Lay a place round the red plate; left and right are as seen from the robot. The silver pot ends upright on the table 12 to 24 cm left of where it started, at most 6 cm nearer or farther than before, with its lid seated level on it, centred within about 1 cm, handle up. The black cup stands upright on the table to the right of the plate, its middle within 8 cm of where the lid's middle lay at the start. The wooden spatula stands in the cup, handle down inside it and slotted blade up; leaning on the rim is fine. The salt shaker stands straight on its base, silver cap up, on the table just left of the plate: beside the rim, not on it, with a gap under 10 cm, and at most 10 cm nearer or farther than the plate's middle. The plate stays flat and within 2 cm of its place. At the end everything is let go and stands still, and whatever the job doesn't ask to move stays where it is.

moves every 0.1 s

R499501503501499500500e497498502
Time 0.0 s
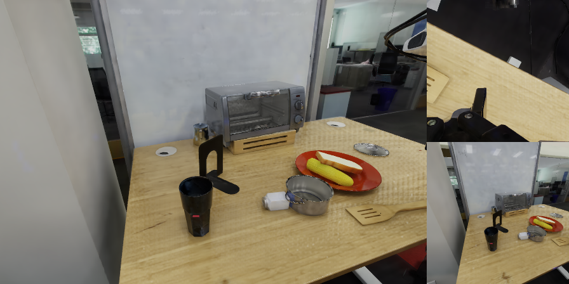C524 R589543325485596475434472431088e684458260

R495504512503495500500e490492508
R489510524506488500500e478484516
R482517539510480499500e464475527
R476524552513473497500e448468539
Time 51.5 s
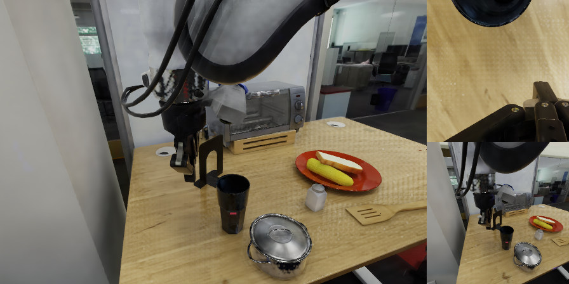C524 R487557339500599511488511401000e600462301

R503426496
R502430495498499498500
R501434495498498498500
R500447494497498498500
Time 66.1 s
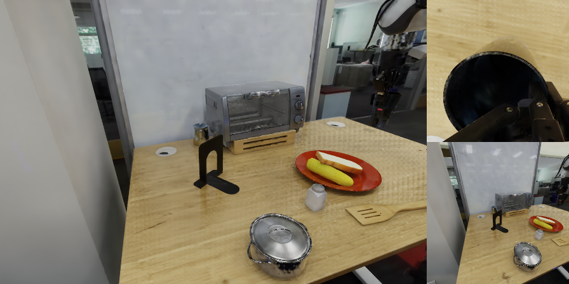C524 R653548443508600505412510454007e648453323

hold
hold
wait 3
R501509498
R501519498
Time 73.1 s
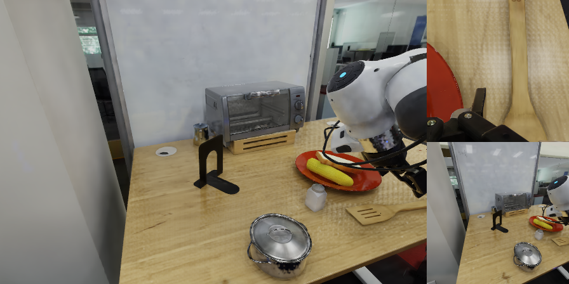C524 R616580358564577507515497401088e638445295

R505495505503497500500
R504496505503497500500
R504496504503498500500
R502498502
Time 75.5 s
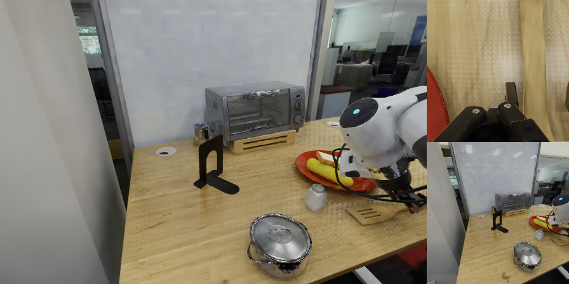C524 R625597359563576512517501402045e633448306

R501508502
R500505503
R500503504
R500503504
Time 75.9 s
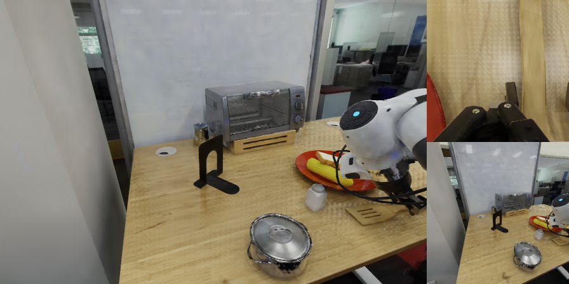C524 R625598359564576511517501401045e632448307

R500503504499501500460
R499503503499501500460
R498502502499500500460
R497501501499500500469
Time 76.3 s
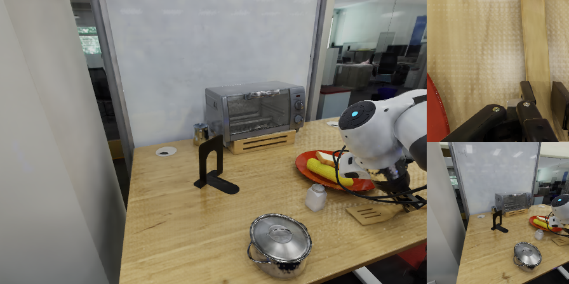C524 R626599360564577510516500401021e632449308

R498500500500499500478
R499500500499499500481
R500490500499500500481
R500479500499500500481
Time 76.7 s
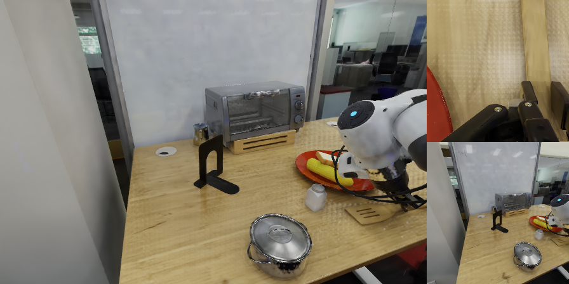C524 R625599361563577511516500401020e633449307

R503462509500501506490
R508445516500503512490
R514433525501505518490
R518428530502506523490
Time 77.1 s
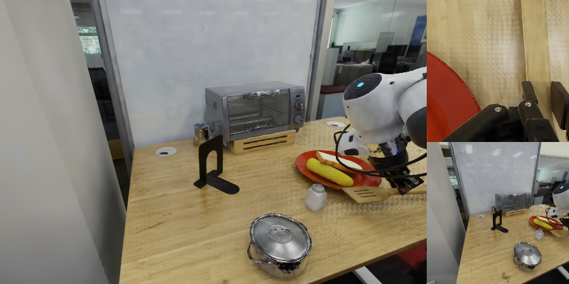C524 R626587368556582509512502401020e639446299

R519430530502506526490
R517434527502506528490
R514438525502505529490
R511440526502505529490
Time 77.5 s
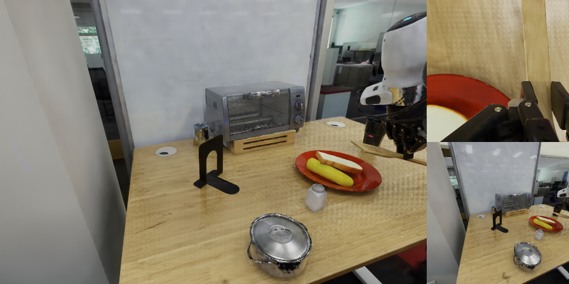C524 R632569380534594507503507400020e651444283

R509441528502505529490
R507441530502505529490
R507442532501504529490
R507442532501504529490
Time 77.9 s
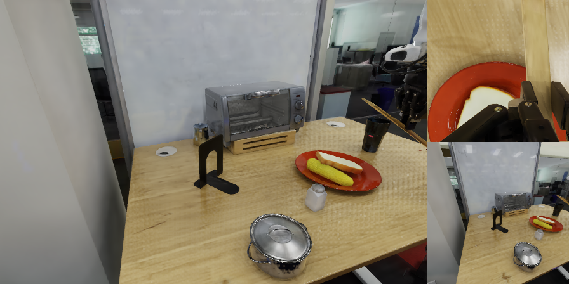C524 R636552392508599510493510401020e659446277

R507445535500504528490
R506447537499503528490
R504456538499502526490
R503465539499501523490
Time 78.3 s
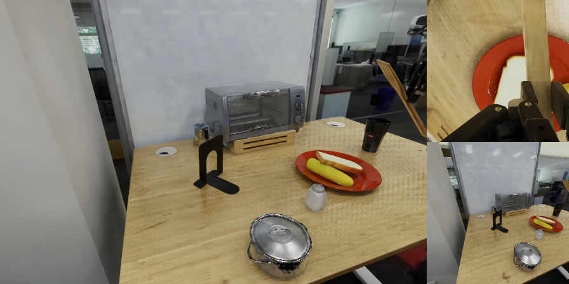C524 R641537403484598513484510402020e662446279

R503472540499501521490
R498483528498500515490
R499486530498499514490
R499487534498499514490
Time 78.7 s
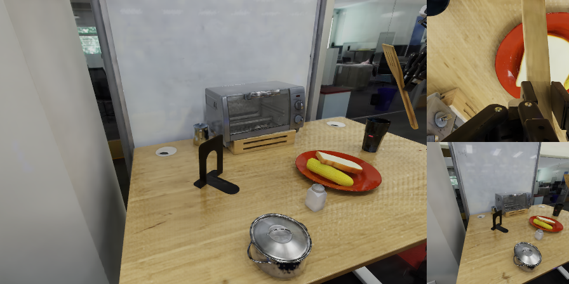C524 R644531413470594514479508403020e662445286

R502484540499500516490
R502487533499499513490
R504488536500499513490
R504489539500499513490
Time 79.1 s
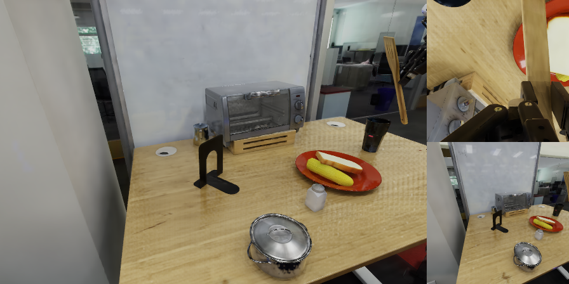C524 R648529423459590515475505403020e658446297

R505489544501499515490
R504491536501499511490
R504492537501498510490
R503492535501498510490
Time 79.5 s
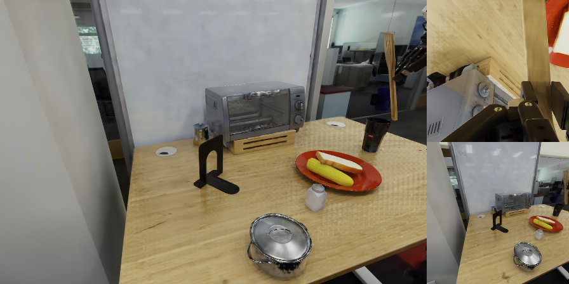C524 R650528434450585517472502404020e652448309

R504490534501499510490
R505491531502499509490
R504490527502498508490
R500490519502497507490
